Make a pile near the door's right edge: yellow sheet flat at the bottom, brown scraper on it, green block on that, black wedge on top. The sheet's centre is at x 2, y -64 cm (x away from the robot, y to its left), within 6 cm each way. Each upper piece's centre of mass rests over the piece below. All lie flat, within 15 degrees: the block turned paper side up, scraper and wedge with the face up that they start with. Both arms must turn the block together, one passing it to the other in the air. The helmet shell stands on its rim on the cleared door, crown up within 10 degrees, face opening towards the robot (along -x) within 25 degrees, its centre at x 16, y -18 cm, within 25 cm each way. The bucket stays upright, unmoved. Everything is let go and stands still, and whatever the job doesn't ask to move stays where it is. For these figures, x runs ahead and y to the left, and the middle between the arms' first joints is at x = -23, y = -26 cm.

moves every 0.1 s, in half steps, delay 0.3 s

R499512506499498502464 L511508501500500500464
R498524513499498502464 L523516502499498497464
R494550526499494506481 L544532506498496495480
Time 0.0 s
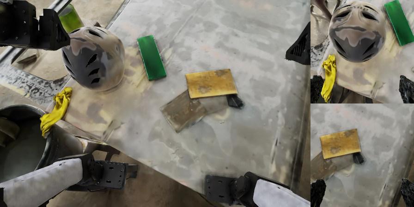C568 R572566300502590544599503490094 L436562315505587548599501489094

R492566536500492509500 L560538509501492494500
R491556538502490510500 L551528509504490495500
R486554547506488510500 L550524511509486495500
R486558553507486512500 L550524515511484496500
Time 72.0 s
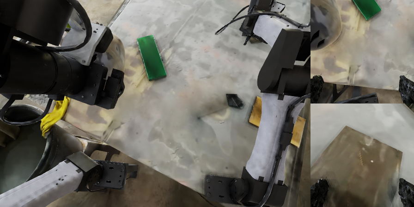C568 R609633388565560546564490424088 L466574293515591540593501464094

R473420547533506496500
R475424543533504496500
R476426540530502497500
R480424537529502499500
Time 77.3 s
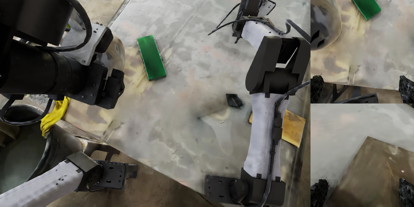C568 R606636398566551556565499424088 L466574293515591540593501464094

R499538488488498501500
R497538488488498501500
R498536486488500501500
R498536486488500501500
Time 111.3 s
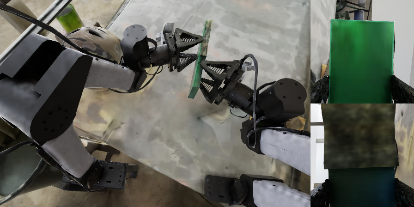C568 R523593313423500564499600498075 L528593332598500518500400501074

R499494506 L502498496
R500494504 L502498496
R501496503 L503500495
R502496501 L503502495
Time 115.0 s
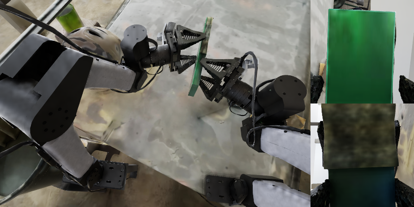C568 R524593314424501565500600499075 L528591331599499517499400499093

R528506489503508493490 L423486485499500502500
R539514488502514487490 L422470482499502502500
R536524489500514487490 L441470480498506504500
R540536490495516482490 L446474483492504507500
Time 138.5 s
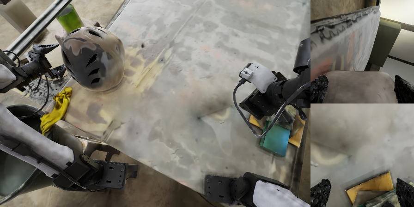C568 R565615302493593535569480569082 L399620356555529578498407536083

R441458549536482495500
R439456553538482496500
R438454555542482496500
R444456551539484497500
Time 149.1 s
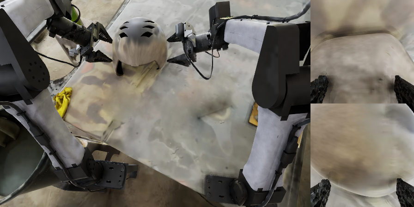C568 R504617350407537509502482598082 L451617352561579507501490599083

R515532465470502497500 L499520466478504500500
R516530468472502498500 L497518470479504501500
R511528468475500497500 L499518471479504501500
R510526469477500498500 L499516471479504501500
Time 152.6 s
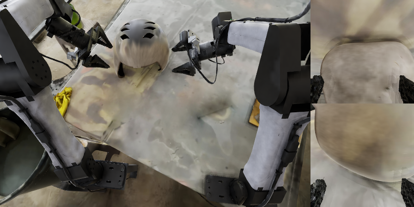C568 R511622344409541504503497600094 L447617348560580499504499600093

R525452485 L490470480
R517454488 L493472483
R514454494 L491474487
R517458497 L489474490
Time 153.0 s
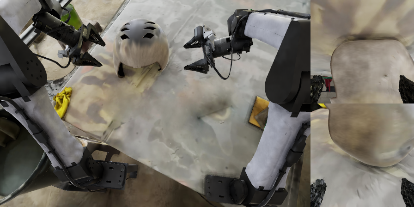C568 R520617343409541505504497600094 L444613346561579497504501600093

R516456499 L488474492
R516456499 L487474494
R515454501 L488476492
R514456502 L489478495
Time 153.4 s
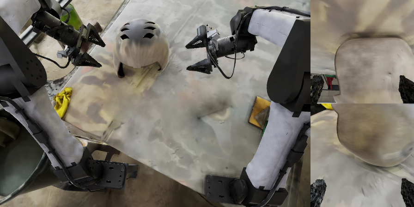C568 R521615341409541503503498600094 L444612345561579495504502600093

R510460503 L489478495
R507464503 L491478496
R505466504 L491478496
R505466504 L491480496
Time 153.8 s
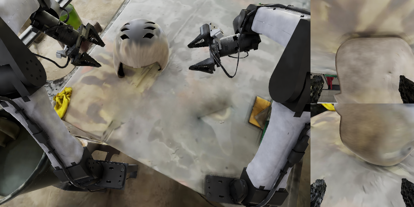C568 R523614341409541503503498600094 L444612344561579495504503600093

R504466506 L494484495
R505470504 L495488496
R504476502 L498494499
R502480501 L498502499
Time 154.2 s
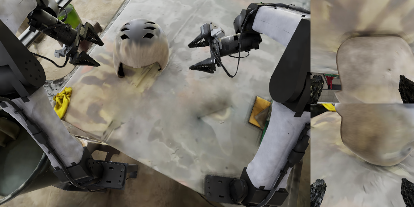C568 R523613341409541503502498600094 L443610344561579496504502600093

R499482502 L499504502
R499482502 L500506500
R499486502 L500504500
R497490501 L500504500
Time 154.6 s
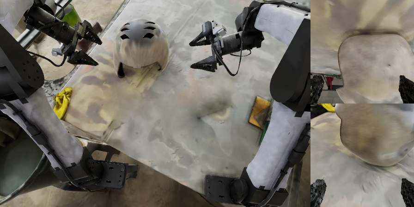C568 R523612341409541504503498600094 L442609344560580497504501600093

R499496502 L502504501
L502504501
hold
hold
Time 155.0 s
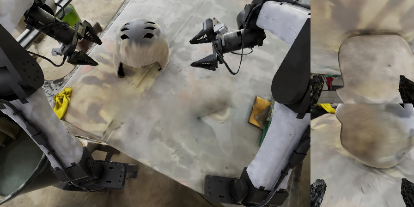C568 R523610341409540504503496600094 L442609344560580496504501600093

hold
hold
hold
hold
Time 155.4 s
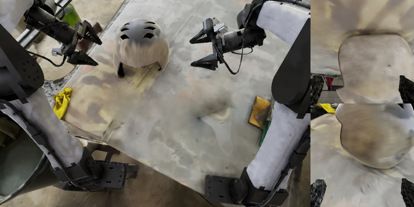C568 R523610341409540504503495600094 L442609344560580496504501600093

hold
hold
hold
hold
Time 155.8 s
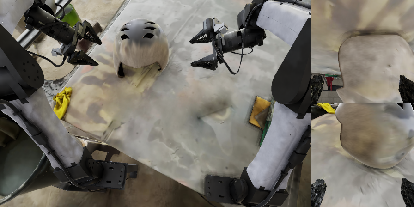C568 R523609341409540504503495600094 L442609344560580496504501600093

hold
hold
hold
hold
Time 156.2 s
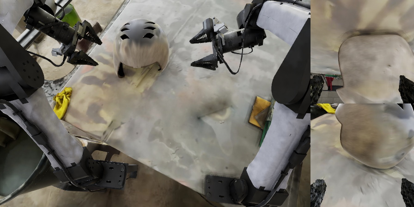C568 R523609341409540504503495600094 L442609344560580496504501600093

done
